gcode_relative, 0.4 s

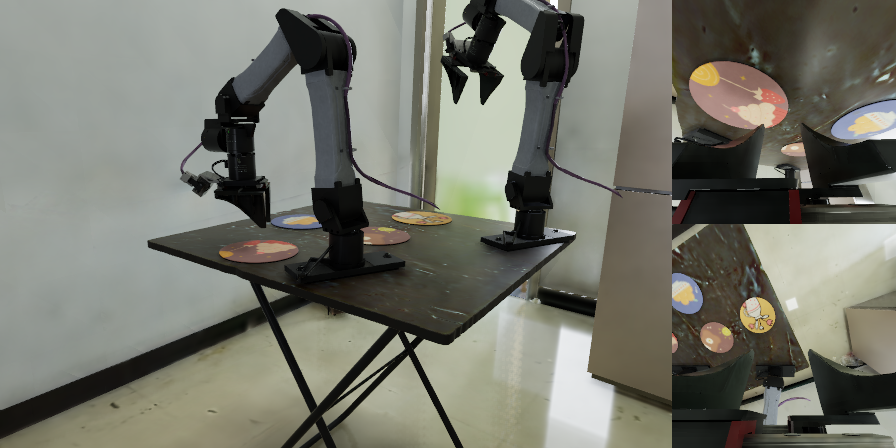R 273 -273 317, 50 0 -86, -1 -100 -1, 87. L 245 305 53, -2 -2 -100, 88 -47 -1, 57. Camera -736 627 289, 87 -44 -23, -45 -89 1

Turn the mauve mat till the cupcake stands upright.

T2 G91 G1 X-0.2 Y-0.1 Z0.4 A-0.2 B0.1 C-0.1 S56.5
